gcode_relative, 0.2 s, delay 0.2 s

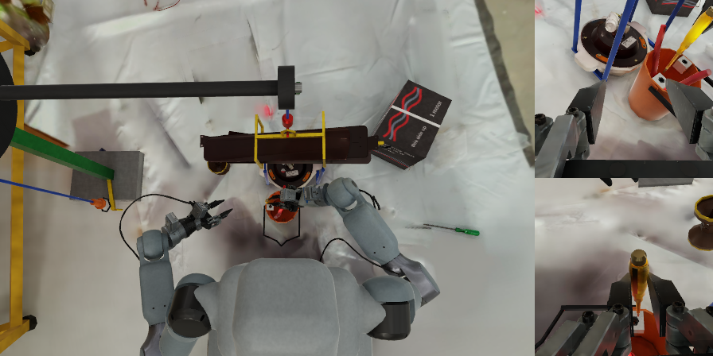R 295 72 263, -2 82 -58, 100 2 0, 15. L 279 231 267, 49 -71 -51, -67 -68 30, 49. Camera 127 -7 1591, 19 7 -98, 1 -100 -6

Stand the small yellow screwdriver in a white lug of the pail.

T1 G91 G1 X-3.0 Y-0.1 Z-4.3 A0.0 B0.0 C0.0 S0.0
T2 G91 G1 X0.0 Y0.0 Z0.0 A0.0 B0.0 C0.0 S50.1
